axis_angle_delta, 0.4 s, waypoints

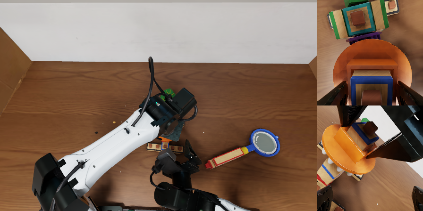R 222 -46 159, 97 6 -25, 21 -75 63, 79. L 286 -5 165, 26 -5 -97, -29 -96 -3, 47. Camera 54 4 754, 49 3 -87, 3 -100 -2

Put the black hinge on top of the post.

right position: 0.0 0.0 0.0; gripper: 7.9
left position: 0.0 -0.1 -0.1; rotation: -0.70 0.71 -0.02 0.7; gripper: 7.0
